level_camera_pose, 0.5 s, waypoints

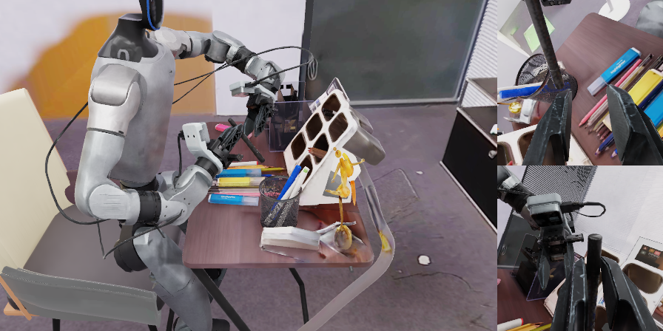R -28 456 805, 52 -35 78, 68 -38 -63, 11. L 4 511 877, -29 49 -82, -66 51 55, 25. Camera 654, 0 57 82, 100 1 0
R493614451552465578568462437011 L501628469471549418434551555025

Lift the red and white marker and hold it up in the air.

R501608441585488551550488414000 L494643479478589461466531589025
